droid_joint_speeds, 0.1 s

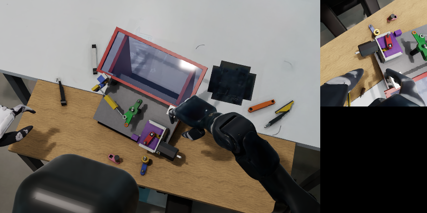R joints -65 -42 41 -13 -7 7 53, 411 -57 219, -10 24 -96, 50 85 16, 35, tips 2 88 169, 1 142 182, -12 97 120, -32 101 120, -51 103 119. L joints -34 102 -86 -44 -11 12 66, 313 323 216, 53 -51 -68, 81 7 58, 34, tips -13 107 156, -14 163 162, 5 116 106, 20 117 104, 41 119 105. Camera -16 -147 1315, 39 13 -91, 31 -95 0

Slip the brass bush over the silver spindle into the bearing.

[-0.02, 0.00, 0.00, 0.06, 0.03, -0.05, 0.01, 0.54, 0.000, 0.000, 0.000, 0.000, 0.000, 0.000, 0.000, 0.000, 0.000, 0.000, 0.000, 0.000, 0.000, 0.000, 0.000, 0.00, 0.00, 0.00, 0.00, 0.00, 0.00, 0.00, 0.56, 0.000, 0.000, 0.000, 0.000, 0.000, 0.000, 0.000, 0.000, 0.000, 0.000, 0.000, 0.000, 0.000, 0.000, 0.000]
